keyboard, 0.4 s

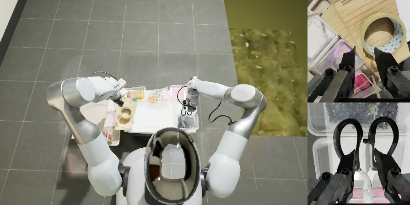R 260 1203 396, 0 99 -17, -100 0 2, 25. L -221 1096 391, 0 100 0, 75 0 -66, 26. Camera 1288, 1 94 35, 100 -1 0

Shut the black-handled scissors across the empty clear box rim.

R> d1 f14 s1 x25
